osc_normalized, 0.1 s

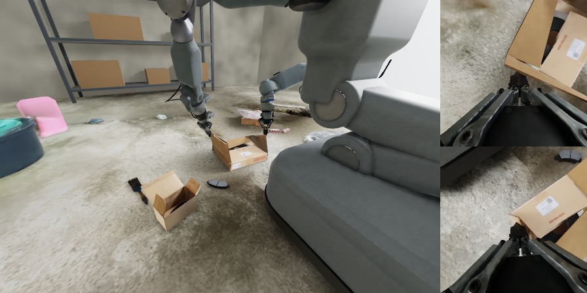R 309 -7 141, -36 22 -90, 52 85 0, 0. L 461 291 152, 21 -36 -91, -88 -48 -1, 0. Camera -368 635 569, 78 -39 -48, -45 -89 0

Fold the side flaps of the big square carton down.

[0.004, 0.075, -0.023, 0.000, 0.000, 0.000, 1.00, -0.002, -0.077, 0.008, 0.000, 0.000, 0.000, 1.00]
